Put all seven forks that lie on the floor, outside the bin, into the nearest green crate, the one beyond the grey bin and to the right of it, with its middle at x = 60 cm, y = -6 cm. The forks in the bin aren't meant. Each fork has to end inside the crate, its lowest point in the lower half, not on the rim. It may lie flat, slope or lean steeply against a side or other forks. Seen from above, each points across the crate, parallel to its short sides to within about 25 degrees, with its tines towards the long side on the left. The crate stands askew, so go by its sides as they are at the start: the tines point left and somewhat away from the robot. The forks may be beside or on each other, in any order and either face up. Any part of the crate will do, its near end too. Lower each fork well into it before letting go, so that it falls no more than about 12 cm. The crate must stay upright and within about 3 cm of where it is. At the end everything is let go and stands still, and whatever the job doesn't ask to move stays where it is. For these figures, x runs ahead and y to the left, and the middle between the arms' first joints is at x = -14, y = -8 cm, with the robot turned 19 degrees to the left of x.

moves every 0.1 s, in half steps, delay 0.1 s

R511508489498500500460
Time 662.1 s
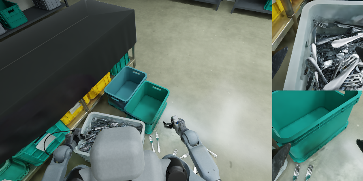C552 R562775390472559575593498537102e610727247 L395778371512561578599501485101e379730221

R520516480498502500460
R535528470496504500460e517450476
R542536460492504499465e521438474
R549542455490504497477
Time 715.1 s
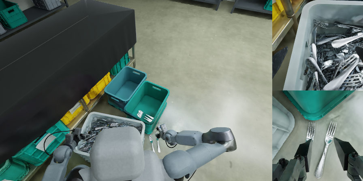C552 R544829377479589541593505537037e618699318 L395778371512561578599501485101e379730221

R508572467496524496500
R505570470498522498500e479558506
R504544480498512498500e488540497
R504538480498512498500
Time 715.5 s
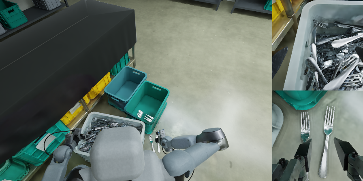C552 R545842371488590542598503522037e614709322 L395778371512561578599501485101e379730221

R505538487500514498500
R504540478498512498500
R505526487498510498500
R503520490498508498500
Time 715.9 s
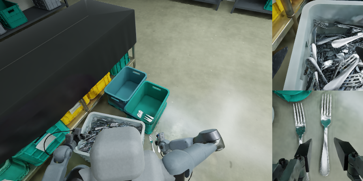C552 R546849368493590543599502512037e611715322 L395778371512561578599501485101e379730221

R503520492500506498500
R503518490500506500500
R505516490
R505514494500504498500
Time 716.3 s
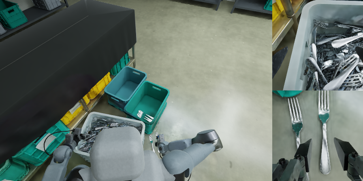C552 R547853366496590543600501508037e610717323 L395778371512561578599501485101e379730221

R503514494500506498500
R499514492
R501512494500504500500
R500506498
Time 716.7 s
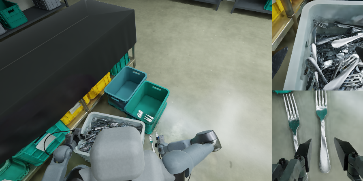C552 R548855365498590543600501504037e609719323 L395778371512561578599501485101e379730221

hold
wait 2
R500512516
R501524532500498500500
R501524532
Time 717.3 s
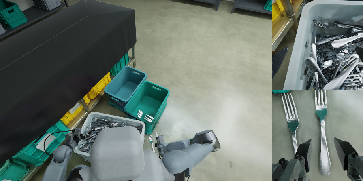C552 R548857366498590543600501504037e608721324 L395778371512561578599501485101e379730221

R503520524
R500526518
R501532514
R503526506
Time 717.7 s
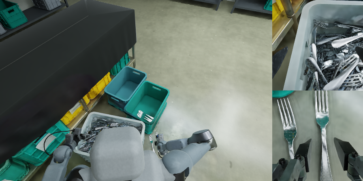C552 R547862371497590543600501504037e605723326 L395778371512561578599501485101e379730221

R504518502
R502510500500498500463
R498504500500498500463
R502500500500500500474
